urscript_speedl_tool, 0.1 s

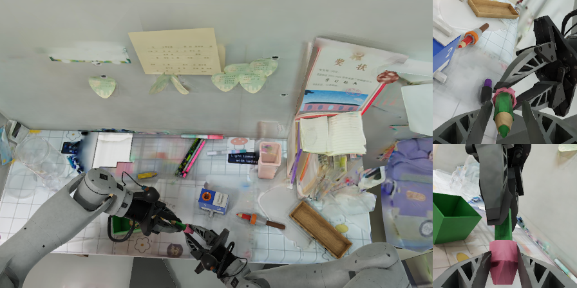R -91 1094 220, -72 15 68, 55 -47 68, 24. L -117 1077 230, 80 56 -23, 12 -51 -85, 33. Camera 1227, -1 91 41, 100 1 0

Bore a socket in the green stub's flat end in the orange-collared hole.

speedl(in_tool([0.000, 0.000, 0.000, 0.00, 0.00, 0.00]), a=5) # right
rq_move(229) # right
speedl(in_tool([0.000, 0.000, 0.000, 0.00, 0.00, 0.00]), a=5) # left
rq_move(168) # left
